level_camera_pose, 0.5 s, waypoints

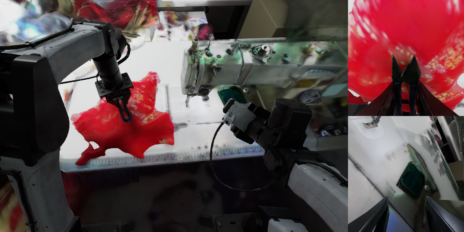R 219 468 276, -16 58 80, 48 -66 57, 48. L -165 506 334, 2 100 -9, 90 2 44, 29. Camera 564, 3 87 49, 100 -3 0
R555617319484558580548434557048 L459626333502600491590502544029

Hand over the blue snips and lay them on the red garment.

R568619333492546588532417546048 L459628333504599490590501543012
